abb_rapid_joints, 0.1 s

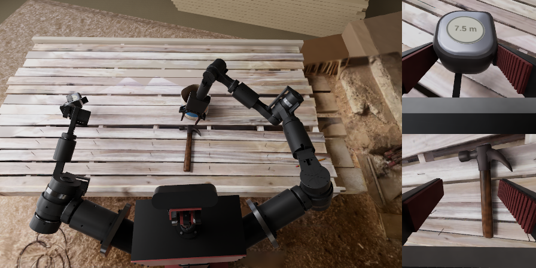R joints -13 71 51 -62 71 94 68, 521 -4 274, 4 28 -96, -22 -93 -28, 70. L joints 56 74 -99 -84 5 80 -40, 702 638 247, 68 32 -66, 42 -91 -1, 72. Camera -197 -33 1360, 50 -2 -86, -5 -100 0
T_ROB_R: MoveAbsJ [-13.2,70.6,51.1,-62.0,70.8,93.8,68.4], vmax, fine, tool0;
T_ROB_R: g_MoveTo 70.3;
T_ROB_L: MoveAbsJ [55.8,73.9,-99.2,-84.5,5.4,79.9,-40.3], vmax, fine, tool0;
T_ROB_L: g_MoveTo 72.1;

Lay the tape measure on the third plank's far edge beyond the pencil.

T_ROB_R: MoveAbsJ [-15.3,64.9,56.8,-64.8,77.4,93.4,68.5], vmax, fine, tool0;
T_ROB_R: g_MoveTo 77.6;
T_ROB_L: MoveAbsJ [55.7,73.7,-99.4,-84.6,5.3,79.8,-40.2], vmax, fine, tool0;
T_ROB_L: g_MoveTo 30.6;
